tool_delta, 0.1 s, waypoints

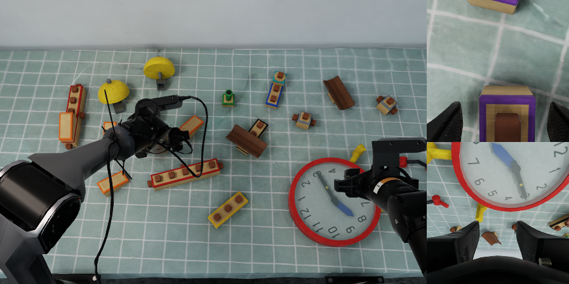R 296 713 239, 3 85 52, -100 4 -1, 47. L -131 827 353, -5 97 25, 98 0 19, 56. Camera 852, 0 92 40, 100 0 0

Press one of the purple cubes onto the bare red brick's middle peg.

R494498495500497500501 L500501500500501502496
